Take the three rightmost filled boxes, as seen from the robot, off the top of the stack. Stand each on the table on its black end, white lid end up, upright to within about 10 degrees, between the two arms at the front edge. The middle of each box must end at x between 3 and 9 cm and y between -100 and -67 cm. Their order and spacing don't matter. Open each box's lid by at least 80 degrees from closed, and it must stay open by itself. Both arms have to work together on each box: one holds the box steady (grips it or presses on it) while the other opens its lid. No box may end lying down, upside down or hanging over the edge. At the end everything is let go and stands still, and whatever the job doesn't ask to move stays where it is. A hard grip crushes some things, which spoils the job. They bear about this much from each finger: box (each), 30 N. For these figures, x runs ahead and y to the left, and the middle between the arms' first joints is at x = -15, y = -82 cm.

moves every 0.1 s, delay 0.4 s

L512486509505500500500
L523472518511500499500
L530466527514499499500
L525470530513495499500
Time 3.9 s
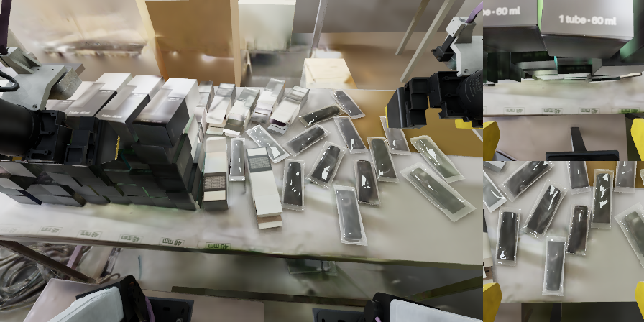C552 R569564316504588547600499493094 L431564306504587549600500492094

L518478529510492499500
L507488522506491499500
L503490520506491499500
L503491518506493499500
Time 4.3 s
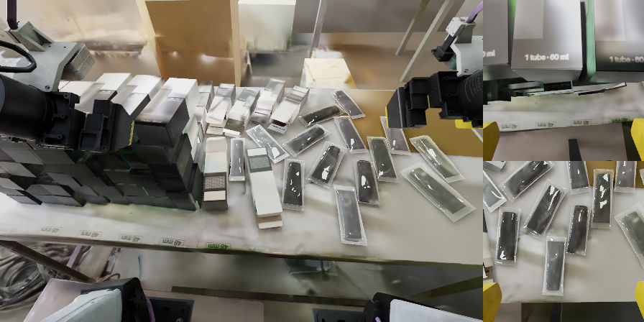C552 R569564316504588547600499493094 L441556311508581558599501485094

L505489517507495500500
L507490516506496500500
L505491515505496500500
L503491513505496500500
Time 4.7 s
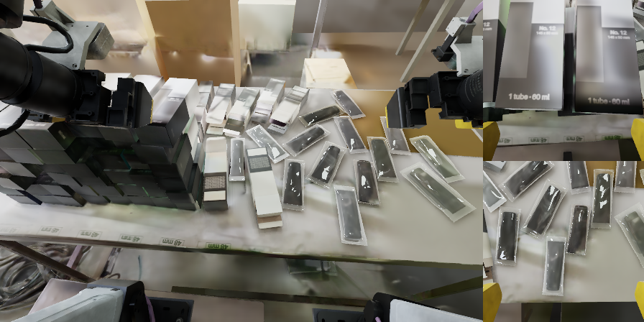C552 R569564316504588547600499493094 L445555318506580560599500490094

L502491512505497500500
L503491511505497500500
L504490511505498500500
L503491510504498500500
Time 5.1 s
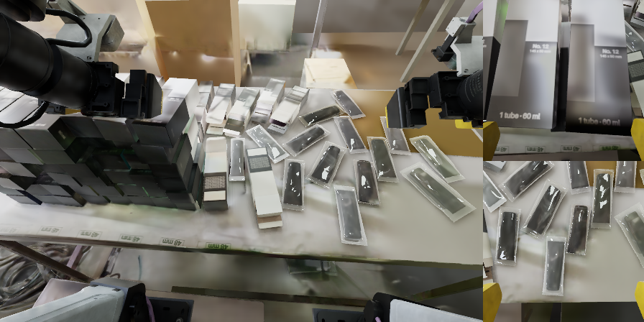C552 R569564316504588547600499493094 L448555322505579562600501491094

L500492507504498499500
L499493505503497500500
L499493503503498500500
L498494503503498500500
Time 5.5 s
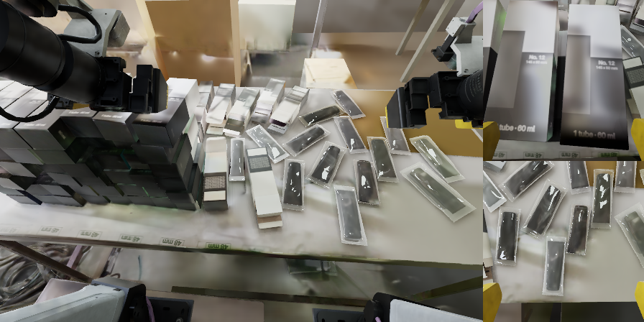C552 R569564316504588547600499493094 L449554324505578563600501491094

L498494503503498500500
L499494502502498500500
L499495501
L500497501
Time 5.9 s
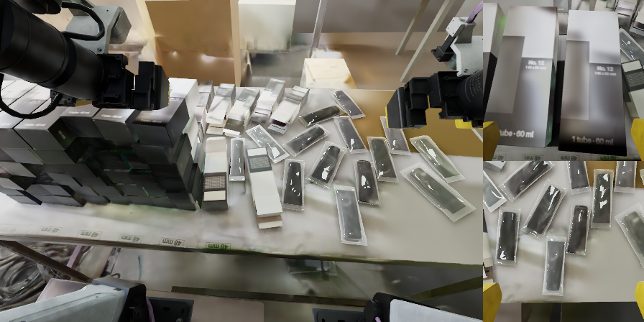C552 R569564316504588547600499493094 L449554325505577564600501492094

hold
L500503500
L500502499
L500502499
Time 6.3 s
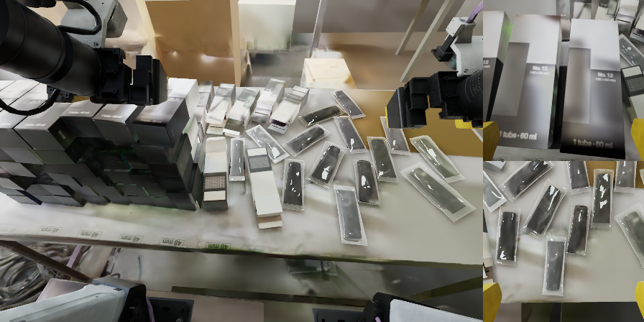C552 R569564316504588547600499493094 L449552326504575566600501493094

L500502499
L500502499
L500502499
hold
L500502499
R492500502501498506500 L504509486497504500500
R485500503501497511500 L507517473494508501500
R479500505501495515500 L509521464492511501500
R472500506502494520495 L508526467493511501500
R467499506502494525495 L507533475495509501500
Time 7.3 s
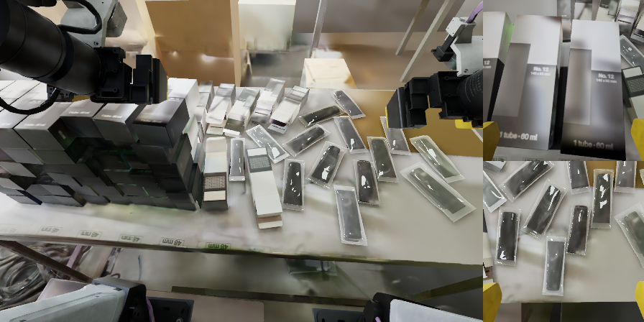C552 R569564316504588547600499493094 L449552326504576565600501494094

R463498506503493528495 L506538487496506500500
R460498506502492530500 L506534499499505499500
R459499507502492531500 L507518513502503498500
R459497508503492531500 L508505521503503498500
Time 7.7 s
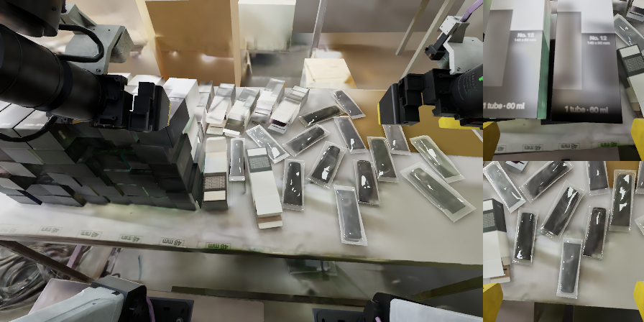C552 R563564318489587548599513499090 L450561316507580560599502486094

R460495508503492531494 L509497525504502498500
R459493509504492531494 L509497526503502498500
R459491509505492531495 L508495525503502498500
R459491509505491532500 L508493526504502498500
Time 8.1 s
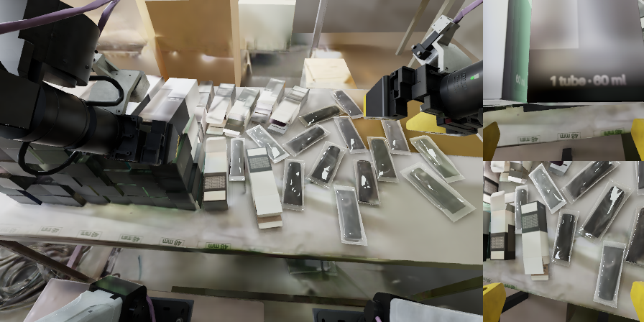C552 R552565319463580547592539506088 L451570315508582556599502483094

R458488508505491532500 L508492525504502498500
R458484507506491531500 L507491522505502498500
R459482506507491531494 L507490514505502498490
R460480506508491531494 L507490508504502498490
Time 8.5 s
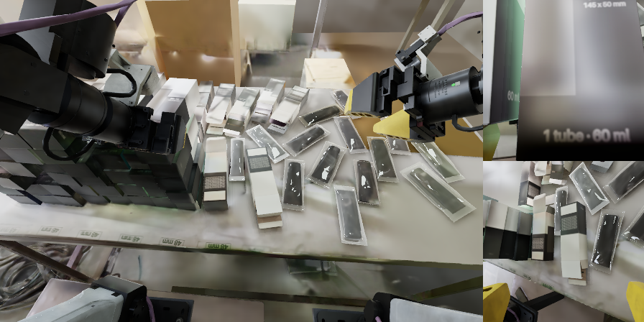C552 R543567322441567546578562510082 L453572322507583555598503483094

R472480504507493523500 L506490504504502498494
R474479504507493522500 L506491503503501498491
R477479504507494520500 L507492501503501498491
R476483502506493520500 L507492501503501498495
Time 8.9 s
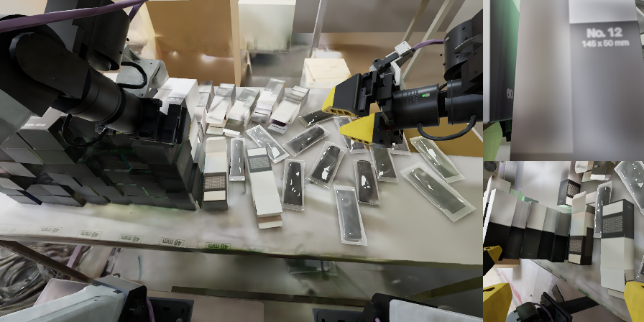C552 R532568324422547542557581515076 L454572326508583556598503483085

R482482501506495515500 L504492501503500498500
R485480501507495513495 L502492502503500498500
R487480500507495512495 L501492502503500498500
R486483499506495511500 L501492502503500499500
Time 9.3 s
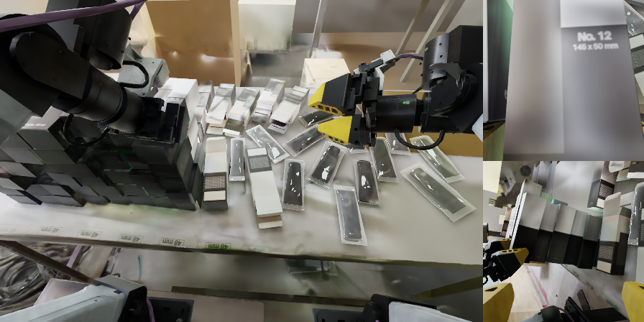C552 R525568326414531540540590518076 L456572326509583556598502481077

R487485499505495511500 L501492502503500499500
R487485499506495510500 L501492502503500499500
R488484498506495510500 L501494501
R490483497506496508500 L501496501
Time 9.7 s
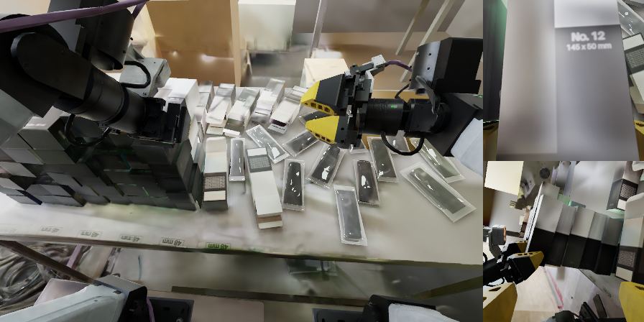C552 R521566327410520539530593521072 L456572326509582556598502481077

R493483497506497505500 L500497500
R496484496506497503500 L500498500
R497487495505497502500
R497490494504497501500
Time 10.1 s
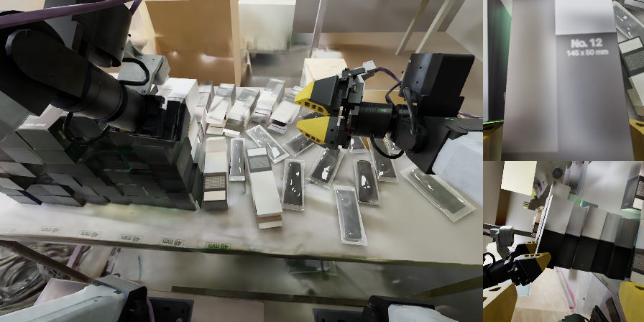C552 R518566328408512537521595521072 L456570326510581557598502481077

R497492494503497501500
R498494495503498500500
R498497497
hold
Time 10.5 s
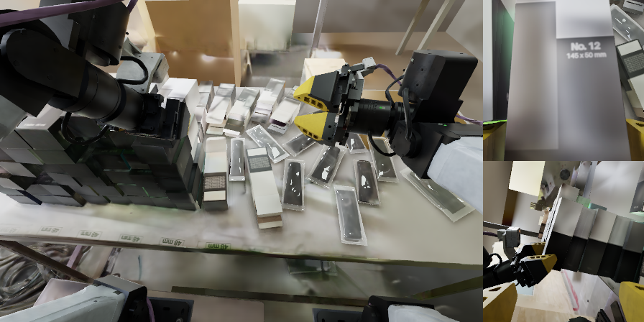C552 R517564328407509537519595524072 L456570326510581558598502481077

hold
hold
hold
L500501500500500500495
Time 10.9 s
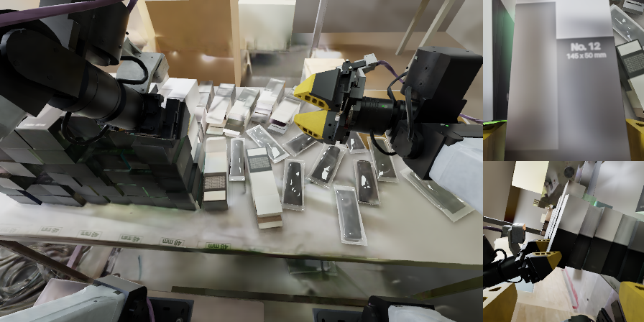C552 R517562327407508535518595526072 L456570326510581558598502481077

L500501500500500500495
L500501500500500500492
L500501500499500500492
L500501500499500500492
L500501500499500500492
L500501500499500500492
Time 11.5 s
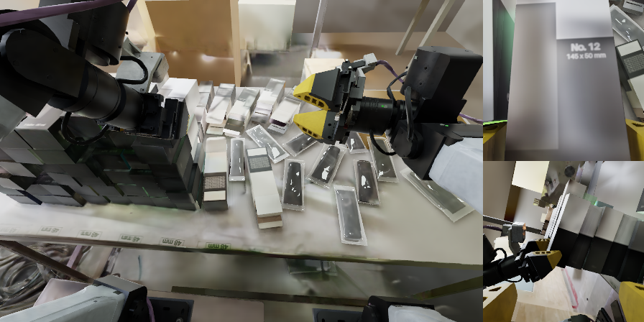C552 R517562327407508535518595527072 L456570326510581558598502481071

L500501500499500500492
L500501500499500500492
L500501500499500500492
L500501500499500500492
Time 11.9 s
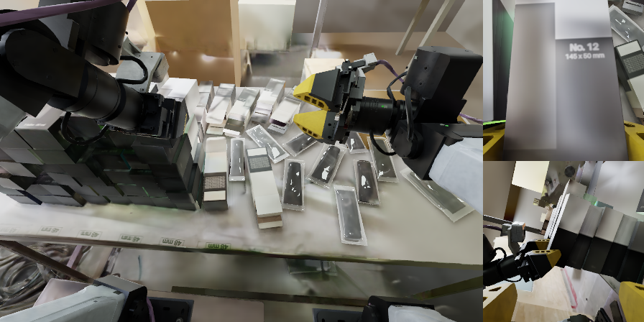C552 R517562327407508535518594527072 L456570326510581558598501481061

L500502500499500500495
L501502500500500500495
L505491499500500500506
L510481499501501500500
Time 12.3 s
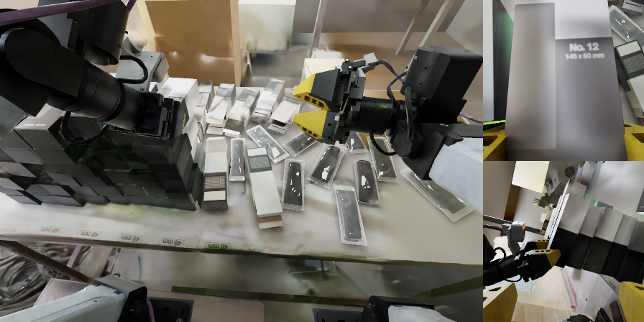C552 R517562327407508535518594527072 L456569327510581558598501481057

L523477497505505498500
L531479496511508496500
L537488494514510495500
L540490496518511493500
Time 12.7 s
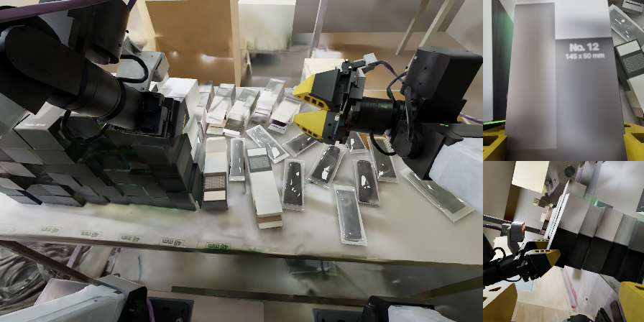C552 R517562327407508535518595527072 L458568326511581557598501480057

L529491501516507494500
L529494505517507493500
L529496508518506492500
L529500507517506493500
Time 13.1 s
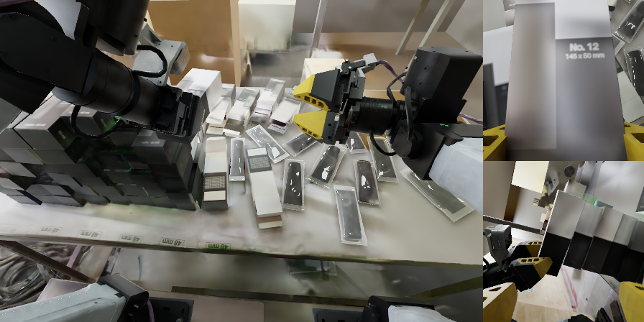C552 R517563327407508535518595527072 L470565323522576561594499466057

L528497507516506492500
L523492509516504492500
L519492509515502493500
L515491508513502494500
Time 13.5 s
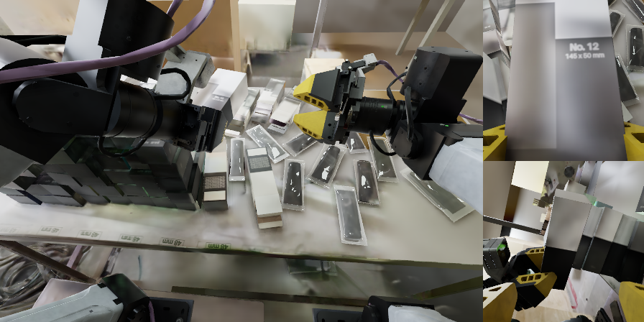C552 R517563327407508535518595527072 L479569321532569565590499456057

L512490507512501494500
L509490507511501495500
L509491505511501495500
L509492505510501496500
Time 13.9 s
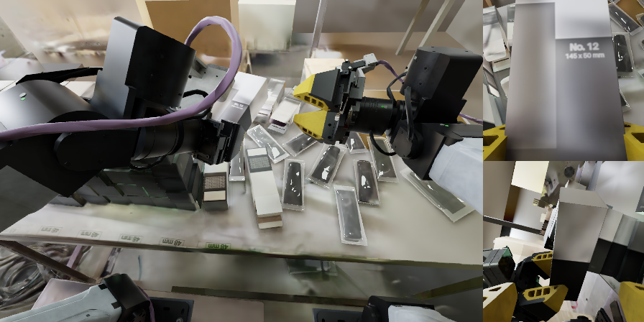C552 R517563327407508535518595527072 L486571321539563567587499450057

L509493504510501496500
L507492505509501496500
L503491505508500497500
L501489505507499497500
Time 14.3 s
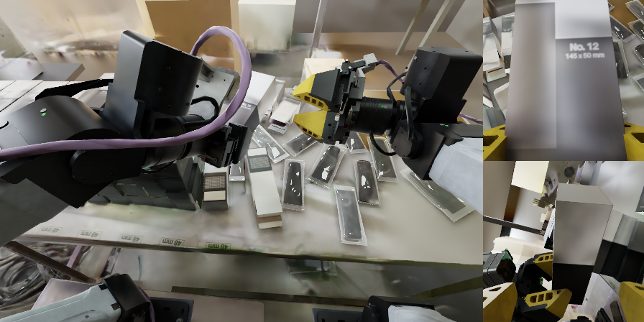C552 R517563327407508535518595527072 L489571322542559569585499448057

L500489504507499497500
L500489504506499497500
L500490504506499497500
L500491503505499498500
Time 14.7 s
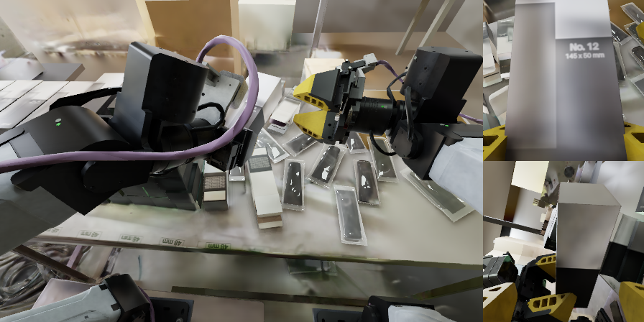C552 R517563327407508535518595527072 L491572322544557570585500447057

L500495503504499499500
L500498502
hold
hold
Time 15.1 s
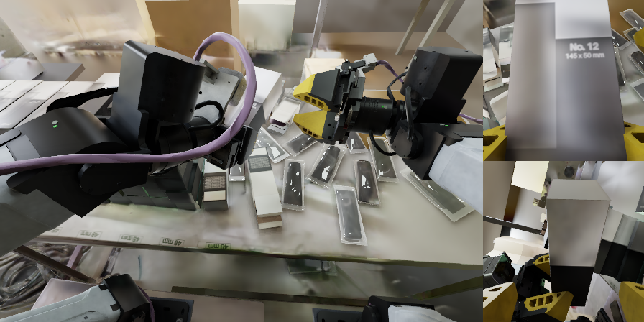C552 R517563327407508535518595527072 L491570322545553572585500447057

hold
hold
hold
R487500506500500501500
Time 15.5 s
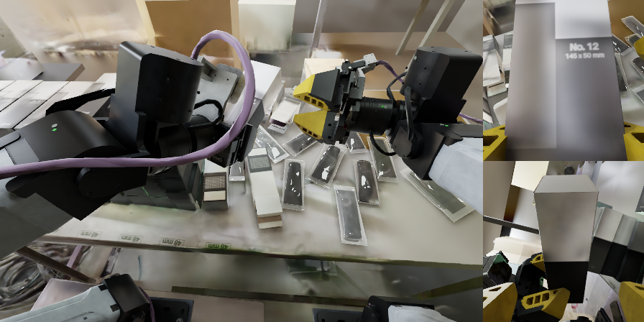C552 R517563327407508535518595527072 L491569323544551573585501448057

R476501511
R477501512500499501500
R480499513500501501495
R483496513502503501495
R483493513503503501500
R487491510504502501500
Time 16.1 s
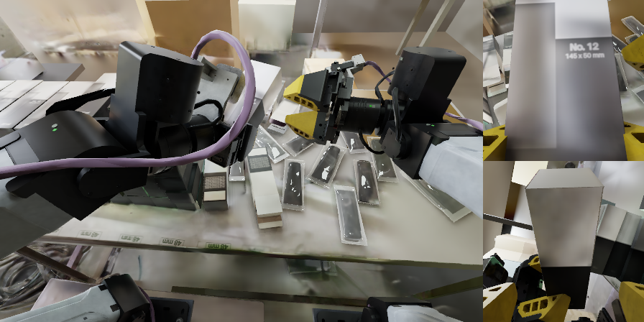C552 R510564328405508532517595526072 L491569323544551573585501448057

R491491510504503501500
R492489509504503501500
R491489509504502501500
R492490509503502501500
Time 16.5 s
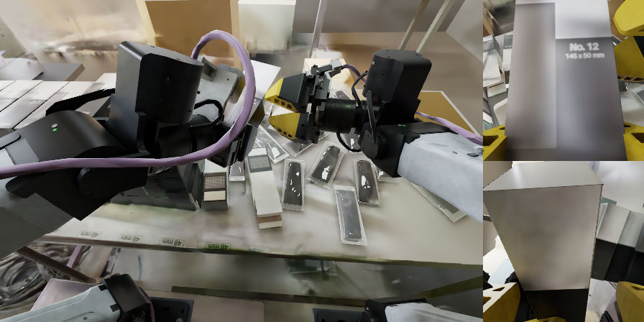C552 R504566331405509531517596524068 L491569323544551573585501448057

R493489509503502501500
R493489509503502501500
R492489508504502501500
R495488507504502501500
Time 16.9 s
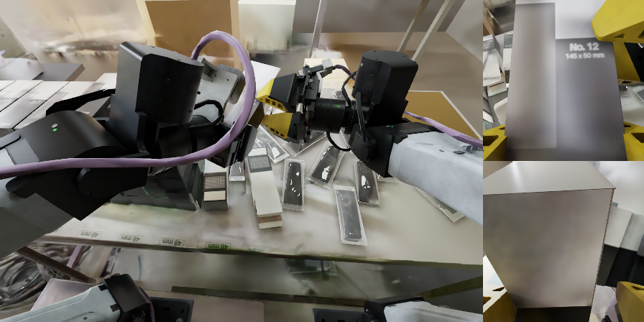C552 R501567332406509532517596524068 L491569323544552573585501448057

R498488506504502501495
R500488506504502501495
R500488506503502501492
R501489506503502500492
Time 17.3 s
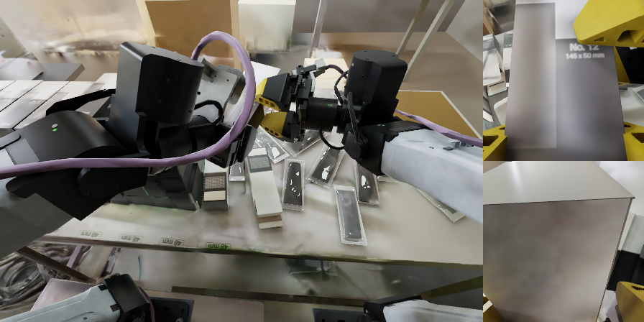C552 R499567333406509532517596524068 L491570323544552573585501448057

R501490506502502500492
R501493504502501500492
R501496502501500500492
R501498500500500500492
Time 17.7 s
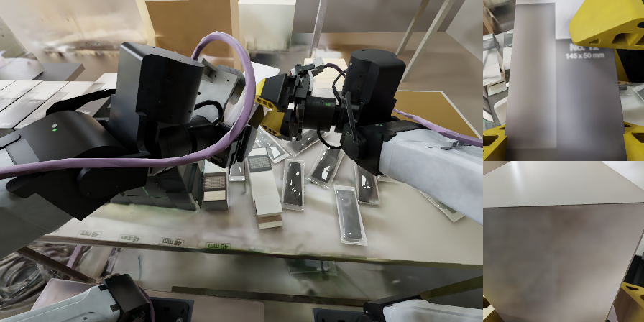C552 R499566333406508533517595525058 L491570323544552573585501448057

R500498500500500500492
R500498499500499500492
R500498499500499500492
R500498499500499500495
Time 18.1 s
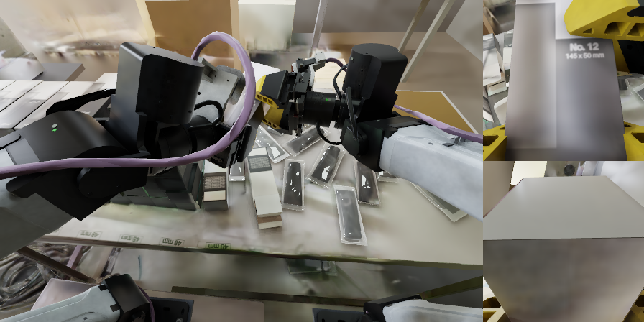C552 R499565335406508534518595526049 L491570323544552573585501448057

R499499498500499501495
R499499499500499501506
R500499499
R500499499
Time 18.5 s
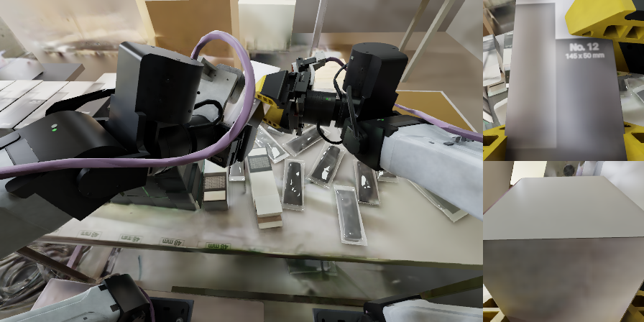C552 R499564335407508535518595526047 L491569323544551574585501448057

hold
R499499498
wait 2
L500501499499500500531
L500501499499500500531
L500501499499500500519
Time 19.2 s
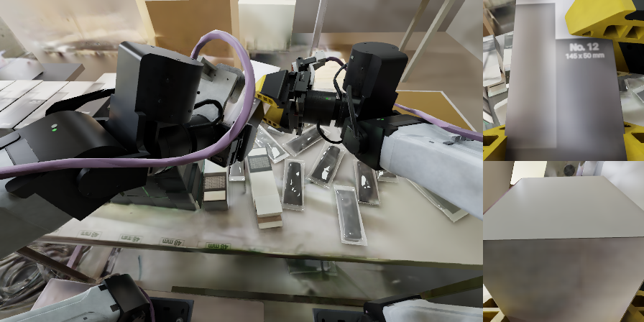C552 R499564335406508534518595526047 L491569323544551574585501448057

hold
R501502500
R501502500
R501503500 L493494489
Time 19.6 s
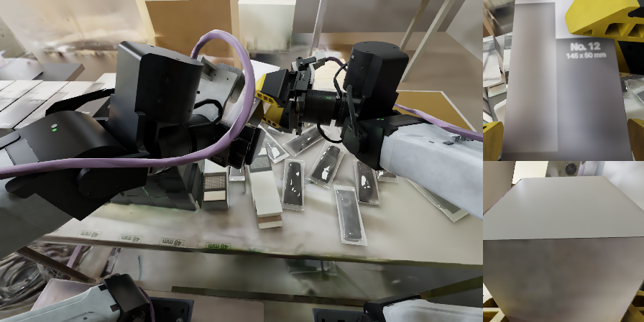C552 R499564334406507533516595526047 L491569323544551574585501448087

R500502500 L486487479
R502503500506499497500 L481480471500501500507
R503504500512498496500 L477476469500501500507
R504507500517496494500 L480483477499504501505
R505510499521494493500 L484494484497507503500
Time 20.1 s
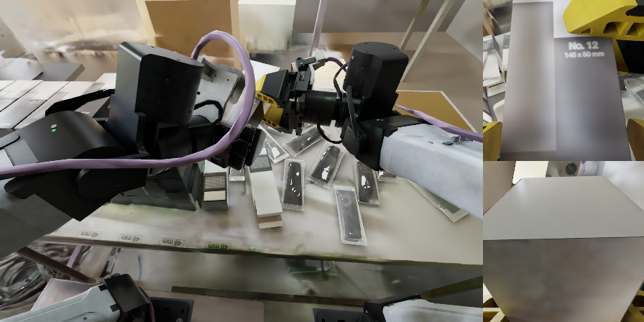C552 R499564334406507533516595525047 L491569322545552573585501447087

R507511500524493492500 L492505493495514504500
R507513499525492492500 L496508499495519504500
R506513498525492492500 L502508502496524504500
R505513497526491492500 L508507500497528503500
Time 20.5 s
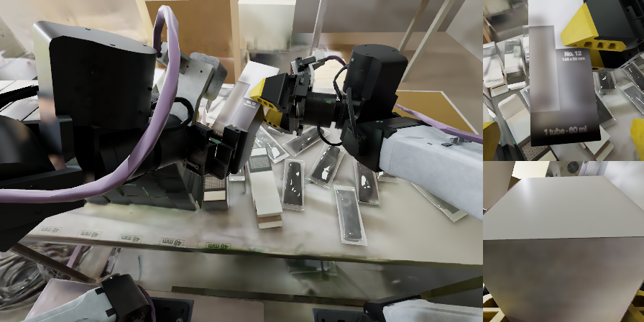C552 R499565334405507532519591536047 L486560313549548573583500444093

R505513496526491491500 L511504498497531502500
R505514495526491491500 L511503497498531501500
R505515494525491491500 L510501496498531500500
R504516494524491492500 L509502495498531500500
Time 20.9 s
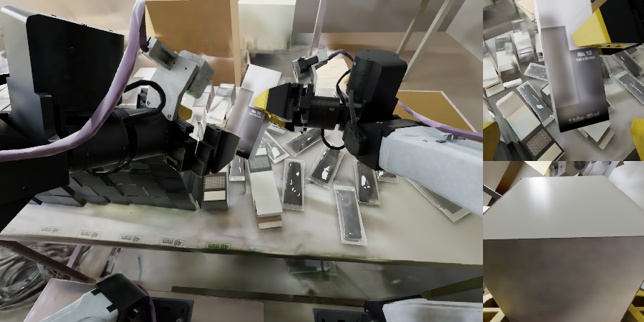C552 R501568334404507527523576561047 L482561315558553562573499432094

R504518493523491492500 L507503495498531500500
R503518492523491492500 L506500494499530499500
R503519491523491492500 L506502493498530499500
R503519490523491492500 L505503492497529499500
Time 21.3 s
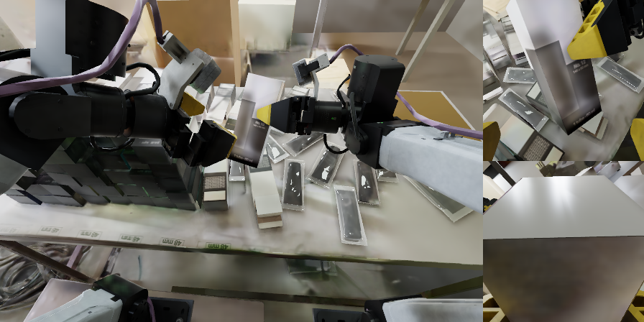C552 R502571332403509522523555581047 L485564319570557543554497416094

R503519489522491492500 L507504492496527499500
R502519488522491492500 L508505491496525498500
R502518488521491492500 L511505490496522498500
R501515489519492493500 L512505490496519498500
